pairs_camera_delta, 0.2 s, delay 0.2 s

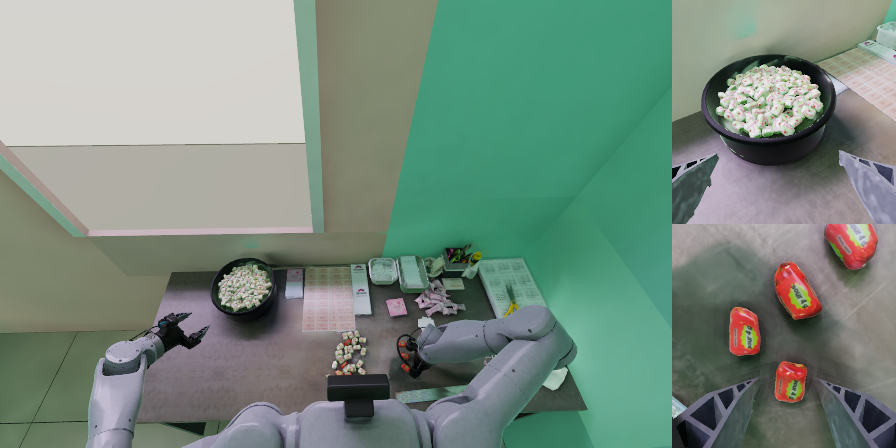R 298 519 1129, -1 64 77, 65 -58 48, 38. L -463 329 1043, 39 -19 90, 87 40 -30, 83. Camera 1220, 1 -63 -77

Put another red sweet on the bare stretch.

R: position x=-2 y=-11 z=-12 rotation rx=+0.2 ry=+0.1 rz=-0.1 grip=+1
